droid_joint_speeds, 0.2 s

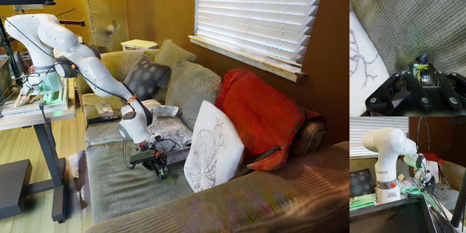R joints -56 101 8 -49 15 174 -129, 456 -583 -372, 34 -25 -91, -75 51 -42, 37. Camera 194 -1394 424, 33 81 -48, 92 -38 0

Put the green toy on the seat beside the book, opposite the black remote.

[-0.13, -0.36, 0.09, -0.59, 0.03, 0.23, -0.15, 0.72]
